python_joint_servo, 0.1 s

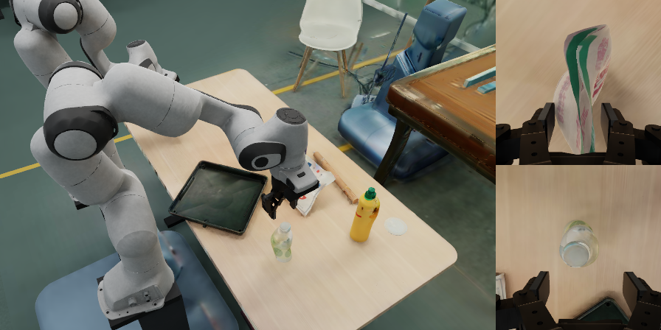R joints -4 -19 -10 -149 -4 130 30, 396 -345 237, 0 0 -100, -100 -8 0, 62. L joints 18 -17 6 -173 -28 165 51, 315 395 122, 24 -6 -97, -69 -71 -13, 39. Camera -35 -959 1121, 33 64 -69, 88 -47 0
right.servo_j([-0.071, -0.339, -0.166, -2.607, -0.074, 2.268, 0.523])
right.gripper.move(0.062)
left.servo_j([0.322, -0.300, 0.109, -3.015, -0.483, 2.884, 0.891])
left.gripper.move(0.039)

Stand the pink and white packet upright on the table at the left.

left.servo_j([0.326, -0.285, 0.109, -3.002, -0.475, 2.887, 0.898])
left.gripper.move(0.000)
